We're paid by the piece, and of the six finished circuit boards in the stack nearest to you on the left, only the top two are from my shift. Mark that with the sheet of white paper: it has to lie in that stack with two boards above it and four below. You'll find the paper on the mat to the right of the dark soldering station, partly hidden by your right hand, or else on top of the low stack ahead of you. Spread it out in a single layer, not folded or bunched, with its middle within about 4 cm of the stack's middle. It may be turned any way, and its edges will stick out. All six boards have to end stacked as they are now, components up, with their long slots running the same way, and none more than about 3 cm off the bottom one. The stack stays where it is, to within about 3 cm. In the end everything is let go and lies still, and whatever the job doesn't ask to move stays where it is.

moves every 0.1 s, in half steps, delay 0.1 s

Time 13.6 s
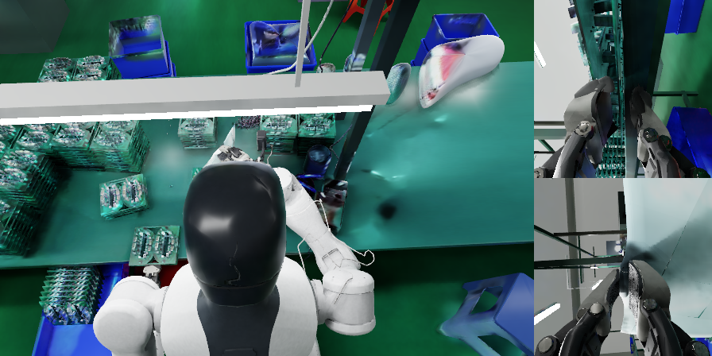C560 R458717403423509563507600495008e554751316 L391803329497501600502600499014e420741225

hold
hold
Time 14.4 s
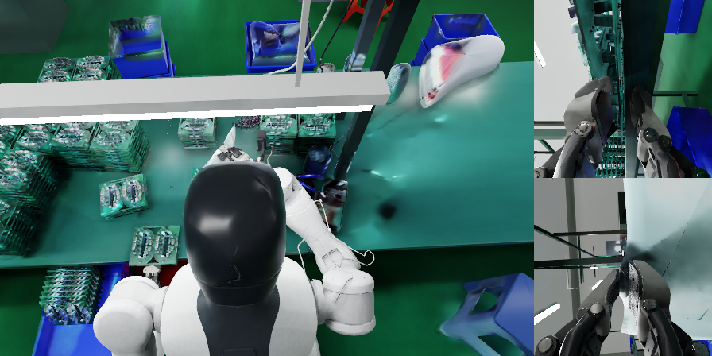C560 R458717403423509563507600495008e554751316 L391803329497501600502600499014e420741225

hold
hold
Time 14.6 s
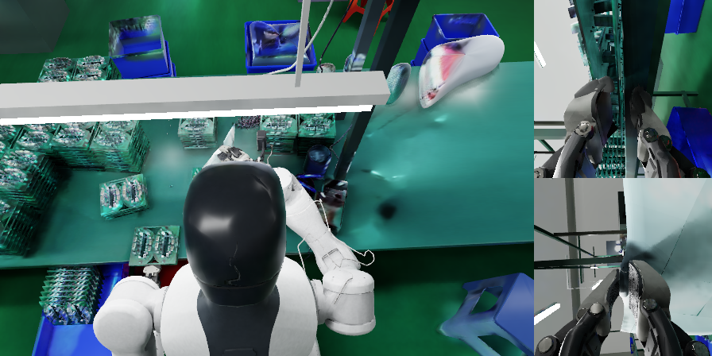C560 R458717403423509563507600495008e554751316 L391803329497501600502600499014e420741225

hold
hold
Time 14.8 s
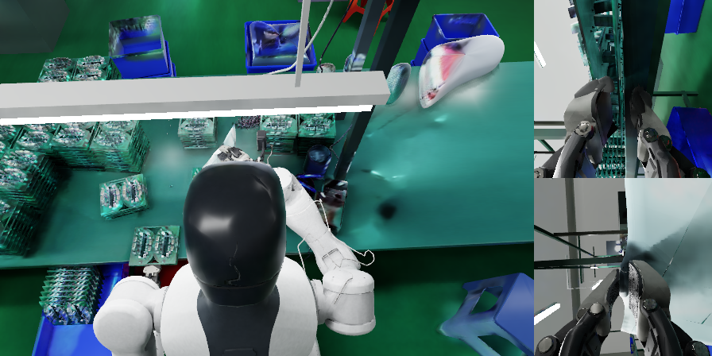C560 R458717403423509563507600495008e554751316 L391803329497501600502600499014e420741225

hold
hold
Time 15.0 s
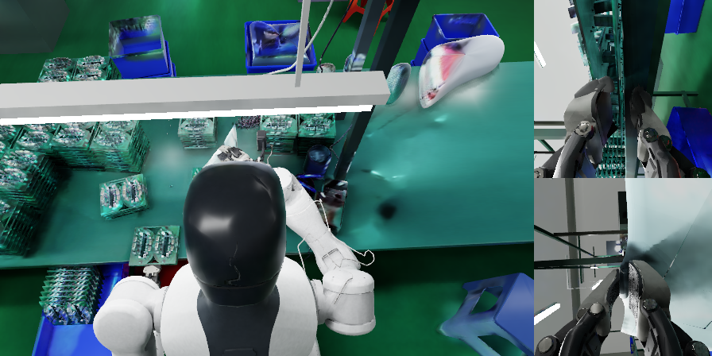C560 R458717403423509563507600495008e554751316 L391803329497501600502600499014e420741225

hold
hold
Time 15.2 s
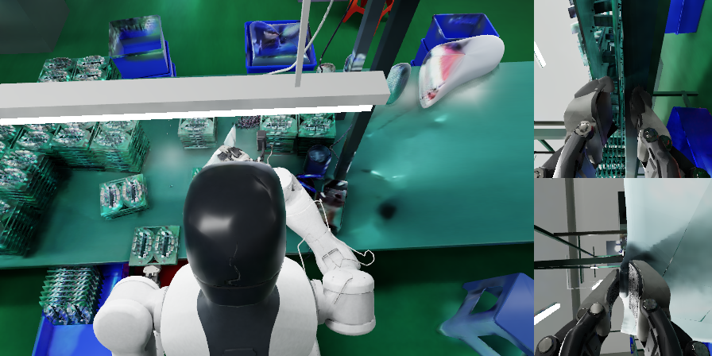C560 R458717403423509563507600495008e554751316 L391803329497501600502600499014e420741225

hold
hold
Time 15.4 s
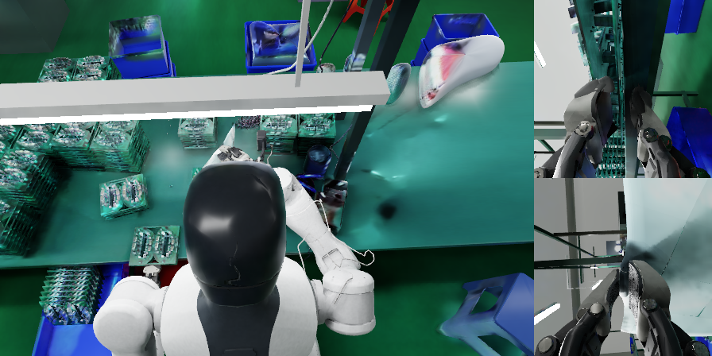C560 R458717403423509563507600495008e554751316 L391803329497501600502600499014e420741225

hold
hold
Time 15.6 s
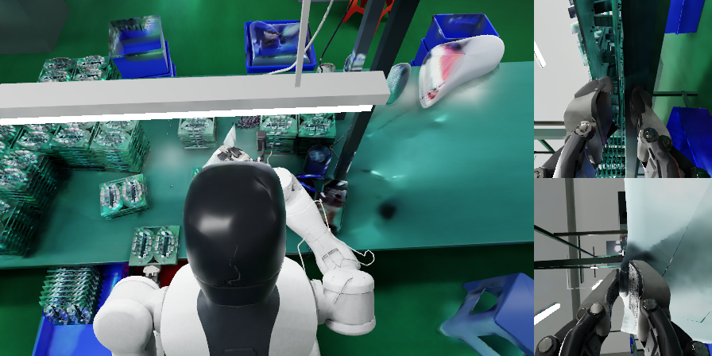C560 R458717403423509563507600495008e554751316 L391803329497501600502600499014e420741225

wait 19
L501500488498500500500
L502500476496500500500
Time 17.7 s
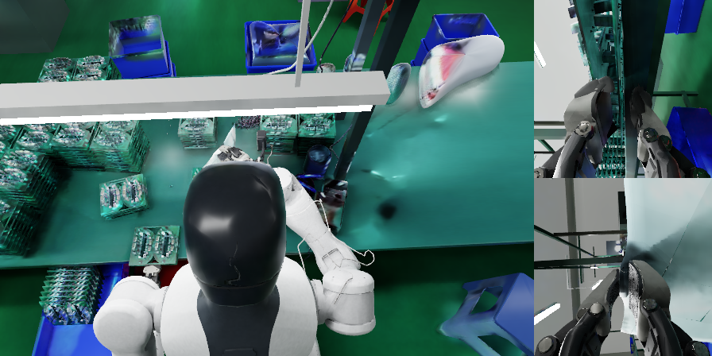C560 R458717403423509563507600495008e554751316 L391803329497502600502600498014e420740224

L503492458492500499500
L504482450490498499500
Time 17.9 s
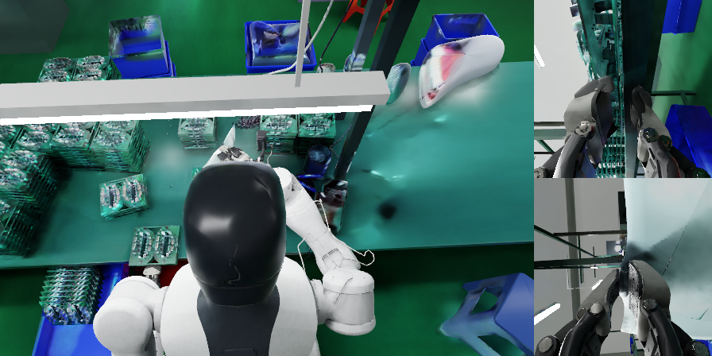C560 R458717403423509563507600495008e554751316 L392803326497503600502600497014e421739222

L505450464e532454456
L509422485e535450459
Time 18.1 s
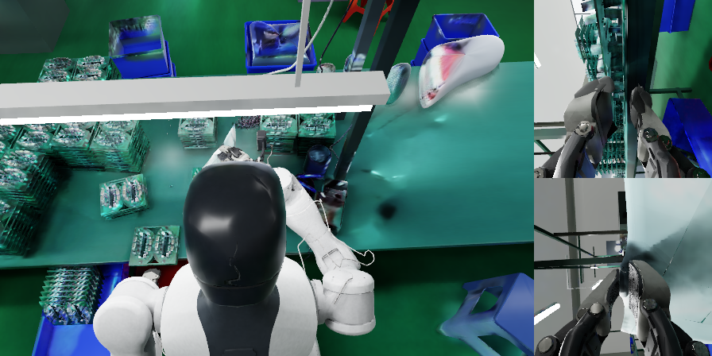C560 R458717403423509563507600495008e554751316 L392800321496507600502600493014e423735218

L520398506500502494500
L529390516499504488500
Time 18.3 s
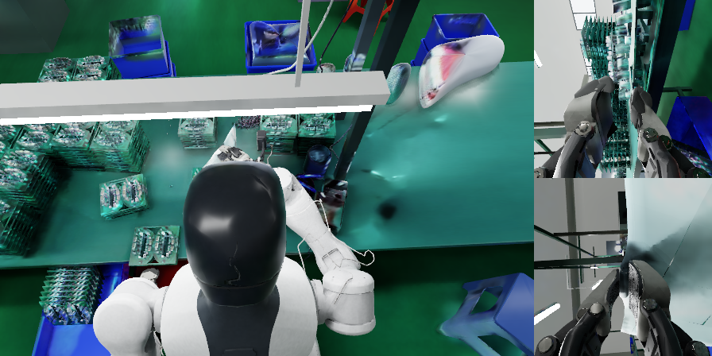C560 R458717403423509563507600495008e554751316 L394792321496508600503600492014e426729214

L547400540493508465508
L563418559489512443508
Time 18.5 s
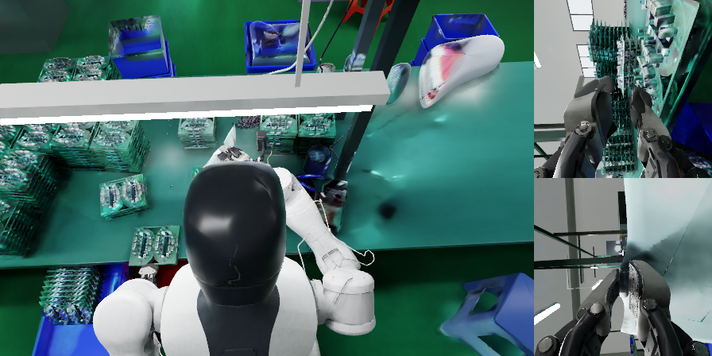C560 R458717403423509563507600495008e554751316 L397782323498510599511599490015e427724210

L577422570489514437511
L576426572489516437508
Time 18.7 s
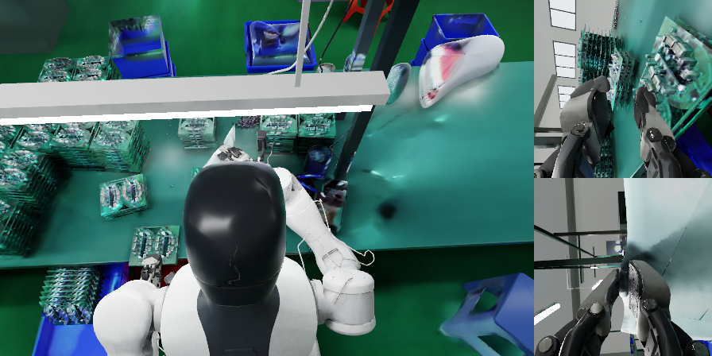C560 R458717403423509563507600495008e554751316 L403775330505515599532593484022e425720208

L576426574489514437511
L574424578489514437507
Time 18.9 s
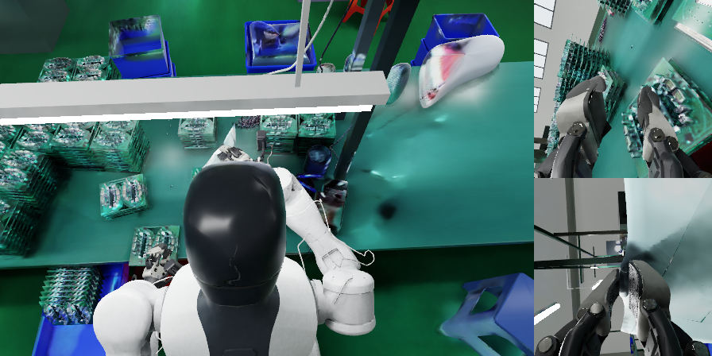C560 R458717403423509563507600495008e554751316 L410768337514518597553582477028e422720208

L576422578489514437511e473552532
L572422578489514439508e482566547
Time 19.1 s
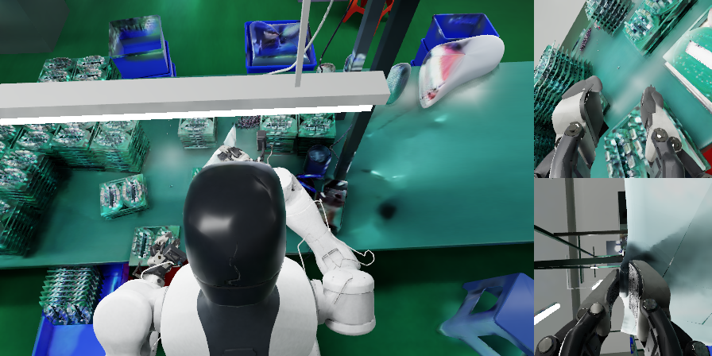C560 R458717403423509563507600495008e554751316 L417762344522519596570566471035e420724210

L574424578491516437511
L572422580491514437507
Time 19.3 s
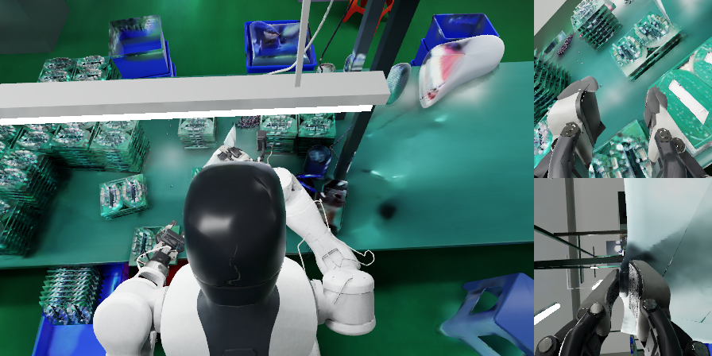C560 R458717403423509563507600495008e554751316 L425755352531518593581546464041e419731215

L570426578491512439510
L568424576493512441507
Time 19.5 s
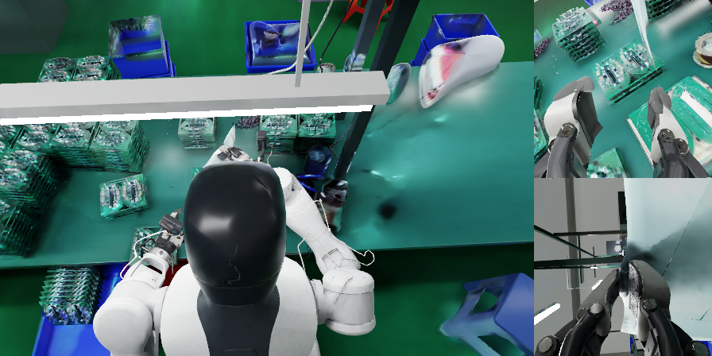C560 R458717403423509563507600495008e554751316 L432748359539515591588524458047e422740224

L555448569495508459500
L545470564498506476500e500544574
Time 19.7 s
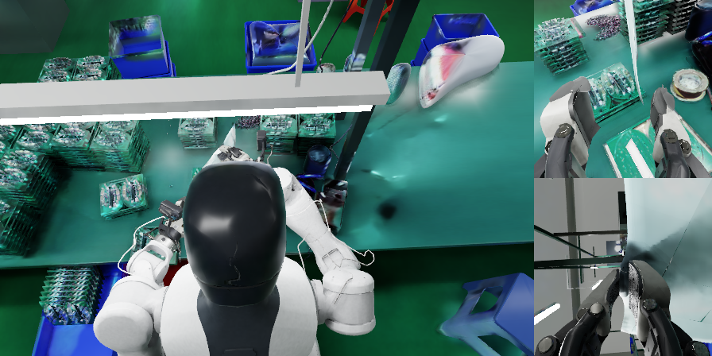C560 R458717403423509563507600495008e554751316 L438742367545509589589506454052e425747233

L539490563499504488495e493534568
L539498565500502498495
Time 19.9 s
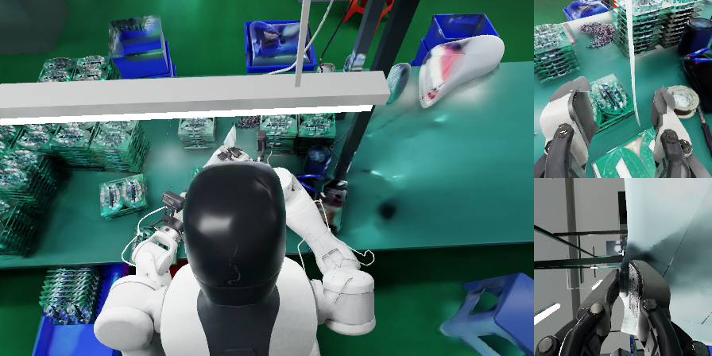C560 R458717403423509563507600495008e554751316 L442740373547507588588499453052e426751240

L530500551500500500495
L523498534
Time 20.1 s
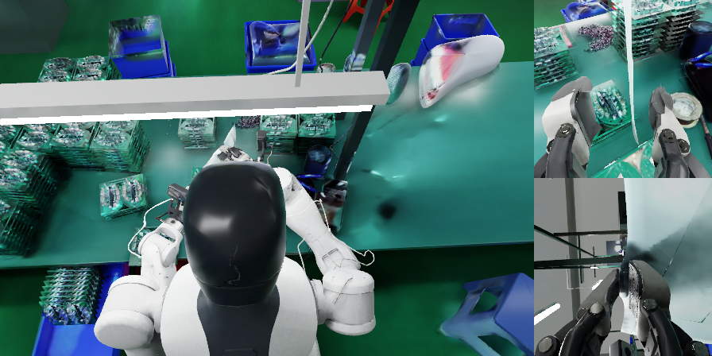C560 R458717403423509563507600495008e554751316 L445740379547507588588499453048e426753246

L509502517500500500460
L504502506500500500460
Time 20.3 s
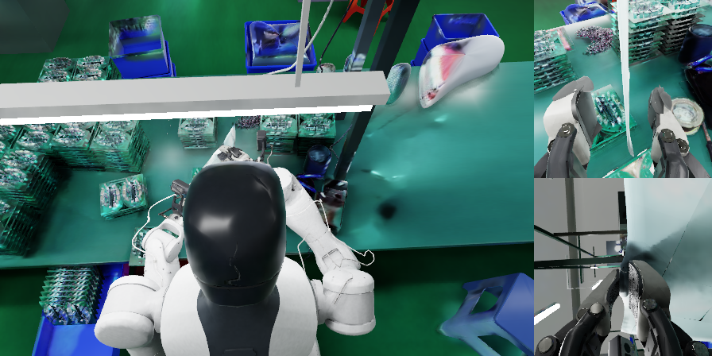C560 R458717403423509563507600495008e554751316 L447740382547506588588499453041e426754249

L500502502500500500467
L502500500500500500486
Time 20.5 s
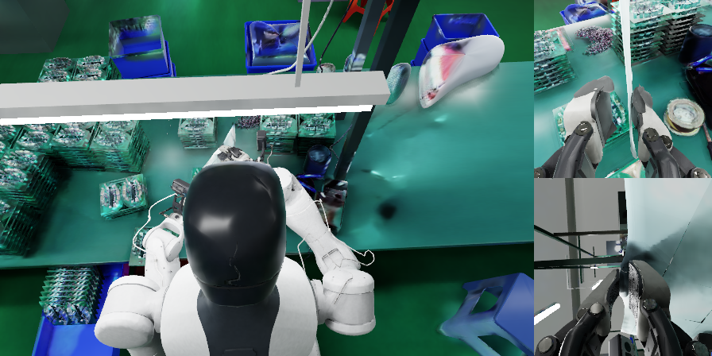C560 R458717403423509563507600495008e554751316 L447740382547506588588499453011e426755250

L502500500500500500494
L500500500500500500494
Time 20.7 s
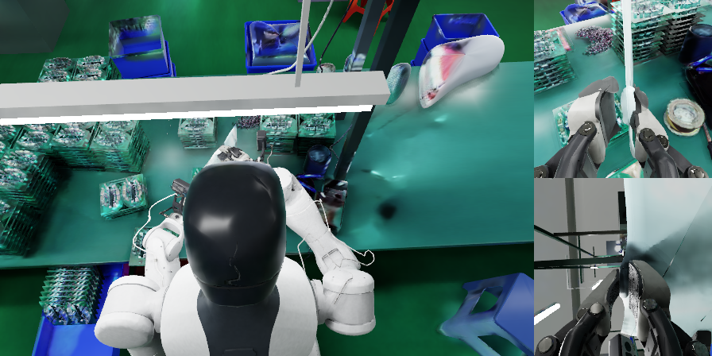C560 R458717403423509563507600495008e554751316 L447740382547506588588499453007e426755250

L500500500500500500494
hold
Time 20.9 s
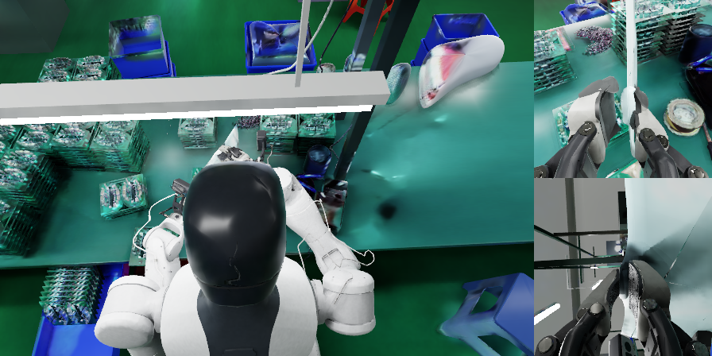C560 R458717403423509563507600495008e554751316 L447740382547506588588499453007e426755250

hold
hold
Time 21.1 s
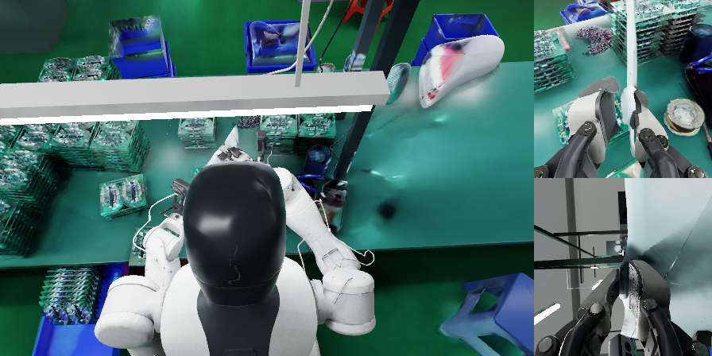C560 R458717403423509563507600495008e554751316 L447740382547506588588499453007e426755250

hold
R500500500500500500529
R500500500500500500529
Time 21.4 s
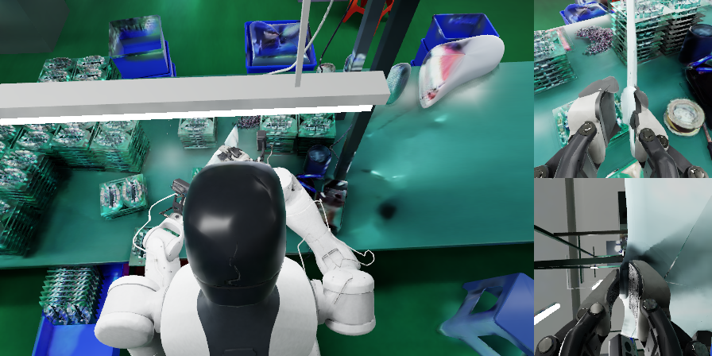C560 R458717403423509563507600495010e554751316 L447740382547506588588499453007e426755250

R500500500500500500522
R500500500500500500505
